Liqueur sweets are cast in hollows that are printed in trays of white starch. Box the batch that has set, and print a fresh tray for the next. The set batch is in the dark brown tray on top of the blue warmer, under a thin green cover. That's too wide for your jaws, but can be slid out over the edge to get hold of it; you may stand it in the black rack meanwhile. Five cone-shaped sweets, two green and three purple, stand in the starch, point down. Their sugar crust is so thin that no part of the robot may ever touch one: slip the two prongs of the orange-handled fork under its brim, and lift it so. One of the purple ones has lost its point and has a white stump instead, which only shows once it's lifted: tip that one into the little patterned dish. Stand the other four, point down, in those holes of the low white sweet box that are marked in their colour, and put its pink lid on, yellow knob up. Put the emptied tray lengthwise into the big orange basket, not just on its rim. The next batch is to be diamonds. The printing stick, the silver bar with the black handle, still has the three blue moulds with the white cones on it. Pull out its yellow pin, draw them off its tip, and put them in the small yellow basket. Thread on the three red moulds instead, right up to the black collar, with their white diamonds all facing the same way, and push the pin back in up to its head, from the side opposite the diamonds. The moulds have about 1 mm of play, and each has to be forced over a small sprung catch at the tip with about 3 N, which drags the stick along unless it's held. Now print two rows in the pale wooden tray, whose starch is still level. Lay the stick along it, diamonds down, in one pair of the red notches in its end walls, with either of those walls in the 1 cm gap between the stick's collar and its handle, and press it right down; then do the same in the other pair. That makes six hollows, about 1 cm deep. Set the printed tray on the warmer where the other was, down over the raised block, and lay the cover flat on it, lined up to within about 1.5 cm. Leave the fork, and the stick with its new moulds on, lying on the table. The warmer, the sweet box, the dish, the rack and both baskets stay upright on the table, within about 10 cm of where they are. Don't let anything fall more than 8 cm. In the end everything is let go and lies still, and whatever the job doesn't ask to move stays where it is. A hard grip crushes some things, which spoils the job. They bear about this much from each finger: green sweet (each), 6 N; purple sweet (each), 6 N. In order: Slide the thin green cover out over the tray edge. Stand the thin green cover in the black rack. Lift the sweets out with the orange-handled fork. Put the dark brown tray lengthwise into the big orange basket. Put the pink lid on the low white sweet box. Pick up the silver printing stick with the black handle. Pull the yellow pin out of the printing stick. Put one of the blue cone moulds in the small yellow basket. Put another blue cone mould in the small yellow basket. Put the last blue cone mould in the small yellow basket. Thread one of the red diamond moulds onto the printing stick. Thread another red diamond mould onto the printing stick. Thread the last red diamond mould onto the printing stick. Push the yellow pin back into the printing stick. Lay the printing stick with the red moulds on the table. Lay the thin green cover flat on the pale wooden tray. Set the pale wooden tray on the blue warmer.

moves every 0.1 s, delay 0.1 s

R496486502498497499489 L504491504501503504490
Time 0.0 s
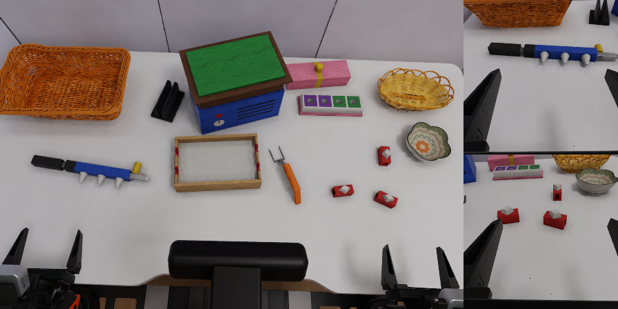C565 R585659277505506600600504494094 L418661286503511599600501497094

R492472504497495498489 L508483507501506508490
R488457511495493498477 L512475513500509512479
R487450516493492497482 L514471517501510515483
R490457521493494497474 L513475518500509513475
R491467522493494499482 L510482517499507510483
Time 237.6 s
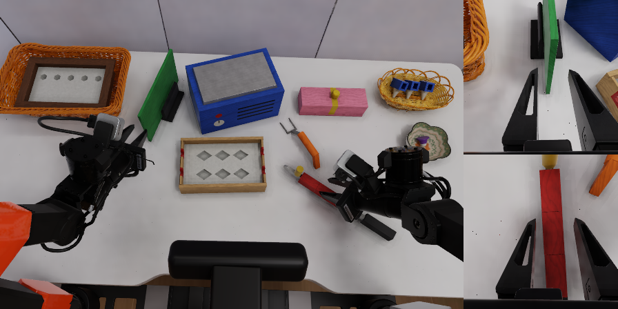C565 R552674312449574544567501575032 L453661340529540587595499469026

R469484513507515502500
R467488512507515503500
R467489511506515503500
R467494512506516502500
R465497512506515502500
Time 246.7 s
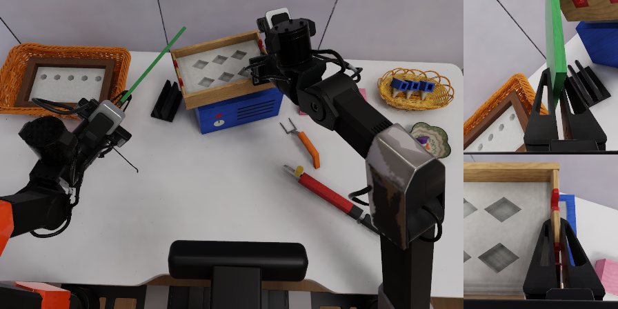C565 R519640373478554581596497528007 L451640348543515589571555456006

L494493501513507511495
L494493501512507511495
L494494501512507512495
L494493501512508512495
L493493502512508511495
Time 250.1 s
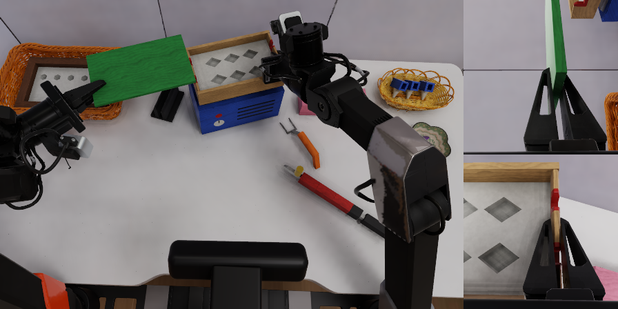C565 R526648379479553582597498526007 L443631347577499564501600500006

R499509499
R499508499
R500506499
R500503499
R500503499499500500518
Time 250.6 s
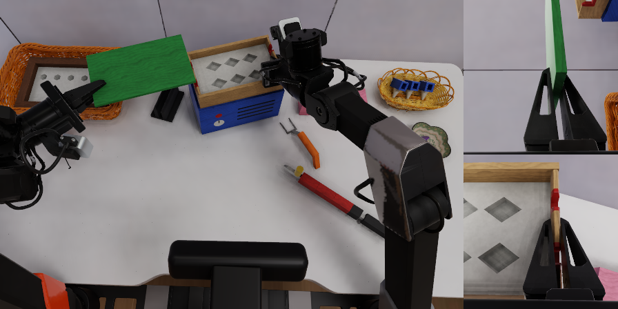C565 R526651379478553582596499527007 L443631347577499564501600500006

R500503499499500500518
R501505498498500499512
R502512497496499498500
R501512497497499498500
R501508498
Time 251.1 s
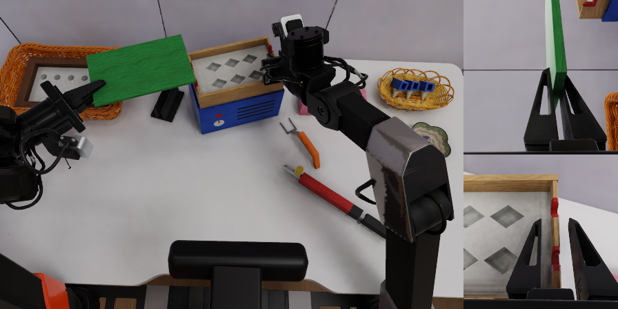C565 R526649379477551583596500527023 L443631347577499564501600500006

R500506499
R502489499 L513504505
R503476498 L527508511
R503470498 L531509511
R512472492 L530510511
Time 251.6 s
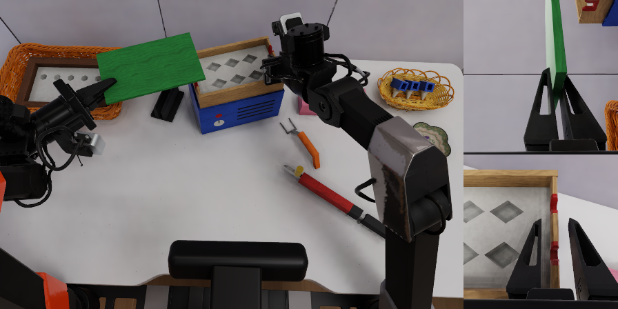C565 R526646378478554581596500527023 L449633350576499565501600500006

R523479485 L531510512
R528482484 L530509511500501501495
R529479483 L530510511
R528479481 L529510512
R527481483 L528509510
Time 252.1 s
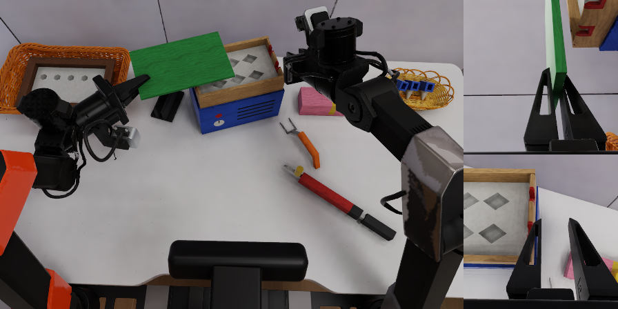C565 R536639371477554581596500528023 L463637355576500565500600500006

R518485488 L518507507
R508491494 L515506506499500500495
R502496497 L514504506
R501500499 L515504505
L512504504
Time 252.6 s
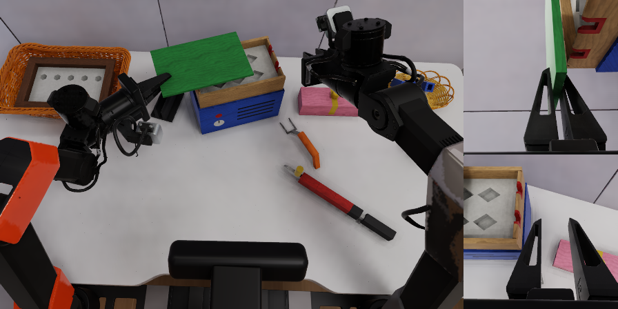C565 R541634368477552582596500527023 L472640358576500565500600499006

L509503504
L508503503
L508502503
L508502503
L508501503
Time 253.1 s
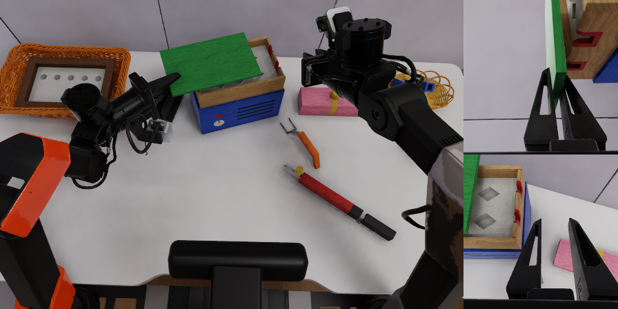C565 R541634368477552582596500527023 L476642360576501564500600499006

L506501502
L503500500
hold
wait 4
L508503501501502500495
L515507502502503500495
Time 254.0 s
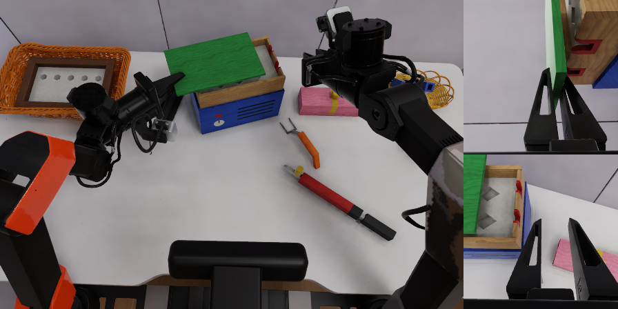C565 R541634368477552582596500527023 L478642361577500564500600499006

L511511502
L503515501
L499510501
L499506500
L499503500499500500514
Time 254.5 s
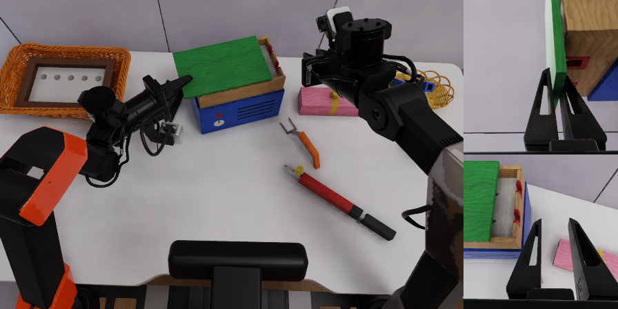C565 R541634368477552582596500527023 L482645361578499562500600501006

L499502500499500500513
L499502500499500500509
L499503500
L499503500
L499502500
L490501501
L480500503
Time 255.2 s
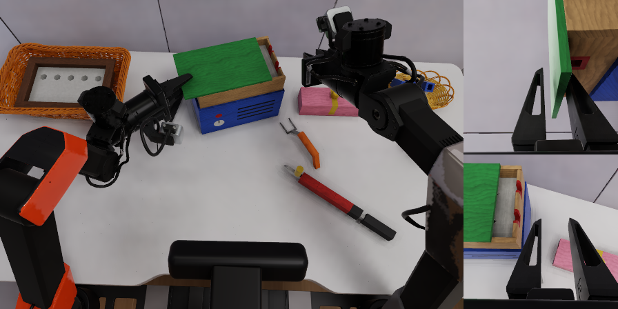C565 R541634368477552582596500527023 L481646361579499562500600501017

L473499505
L474498504
L485498502500499500483
L494498501500499500483
L499499499500500500495
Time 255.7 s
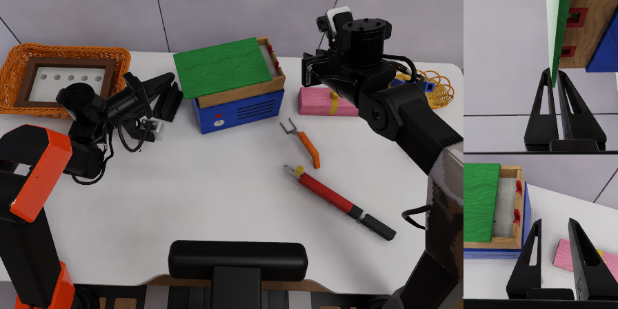C565 R541634368477552582596500527023 L472645363578500563500600501003

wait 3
L506501502
L513502504
L516501505
L517502505
L516502505
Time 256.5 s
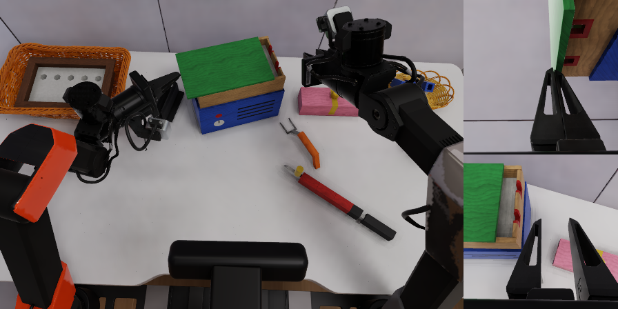C565 R541634368477552582596500527023 L476645363578499563500600501000

L517501505
L502497496500500500514
L489492488500500500512
L489492489500500500508
L488490490501500500512
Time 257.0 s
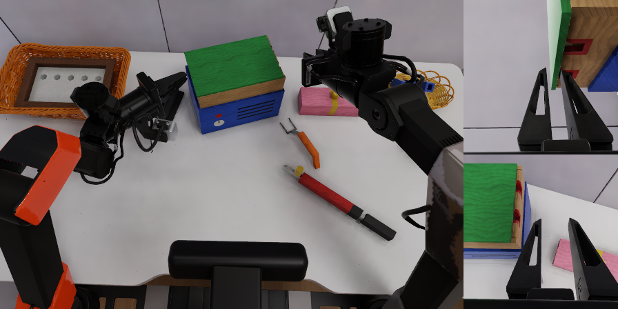C565 R541634368477553582596500527023 L478644362578500562500600500012

L488491488501500500512
L487492489500499500506
L492494493
L493494494501500500507
L493497494500500500507
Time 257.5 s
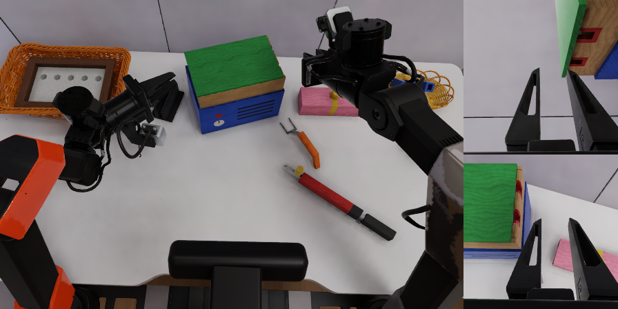C565 R541634368477553582596500527023 L473641357578499563500600501025

L493497494
L494496494
L494496495
L493496495
L494497496
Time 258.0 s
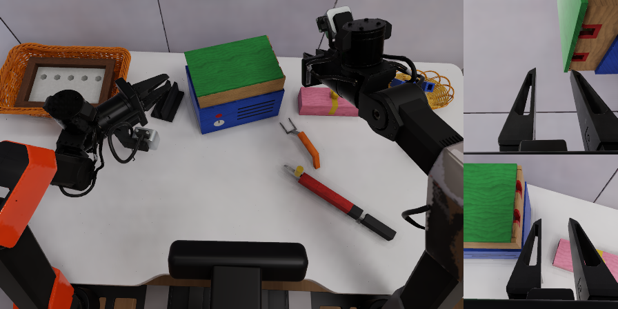C565 R541634368477553582596500527023 L471639355578499563500600501030

L496498498
L498500499
hold
hold
hold
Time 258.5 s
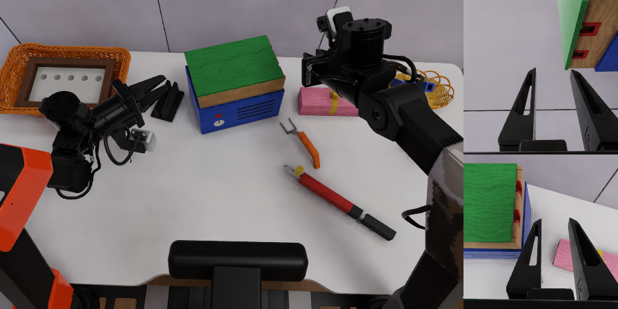C565 R541634368477553582596500527023 L470639354578499563500600501030

hold
hold
hold
hold
hold
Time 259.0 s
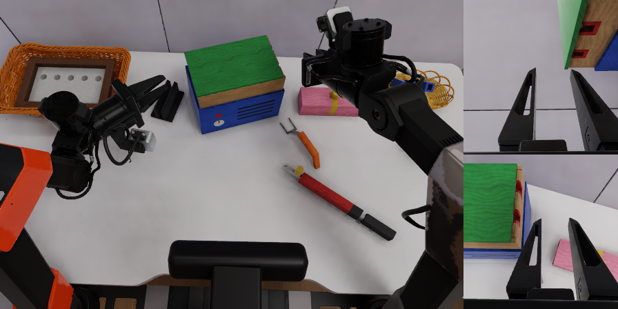C565 R541634368477553582596500527023 L469639354578500563500600501030

hold
hold
hold
hold
hold
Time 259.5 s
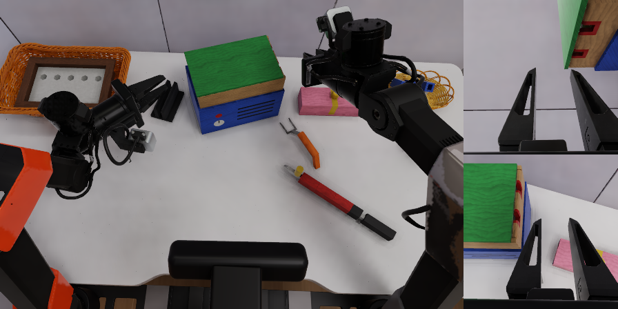C565 R541634368477553582596500527023 L469639354578500563500600501030

done
